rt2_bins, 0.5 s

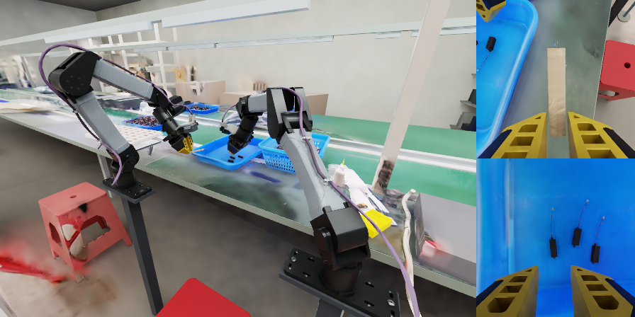R 363 117 66, 11 48 -87, 99 -5 9, 28. L 209 236 98, 14 -58 -80, -97 -25 1, 15. Camera -337 -324 397, 78 47 -40, 52 -86 0

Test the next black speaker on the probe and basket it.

0 129 132 123 128 128 128 176 128 128 128 128 128 128 255
